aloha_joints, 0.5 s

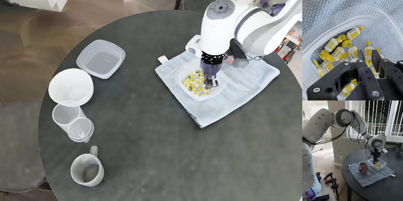R joints 5 45 -11 -90 19 129 19, 682 -31 46, -6 11 -99, 57 82 6, 20. Camera 1140 153 763, -30 -35 -89, -74 67 -1
[0.082, 0.791, -0.192, -1.564, 0.334, 2.249, 0.335, 0.23]

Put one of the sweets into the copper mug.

[0.056, 0.831, -0.172, -1.502, 0.368, 2.216, 0.329, 0.23]
